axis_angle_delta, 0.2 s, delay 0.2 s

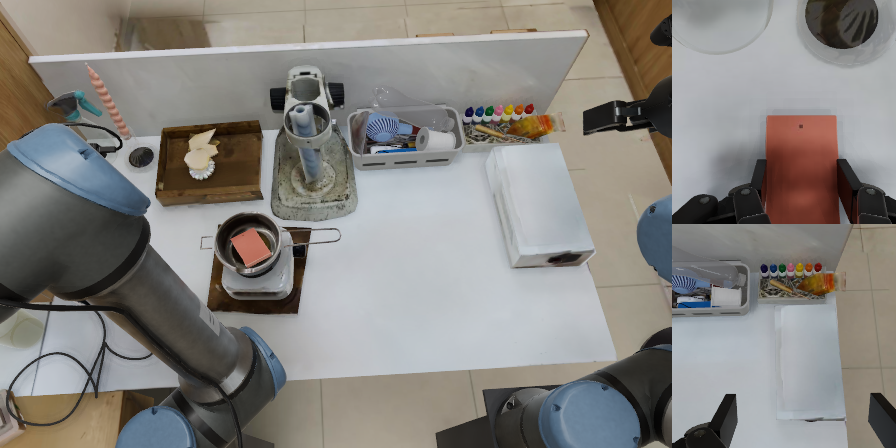R 369 -363 401, 45 1 -89, -1 -100 -2, 87. L 520 515 12, 37 -2 -93, -4 -100 0, 49. Camera -31 48 954, 44 -2 -90, -6 -100 -1

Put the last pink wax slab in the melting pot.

right gripper: 8.7
left position: -0.7 -1.5 5.9; rotation: -0.15 0.73 0.67 9.7; gripper: 3.3
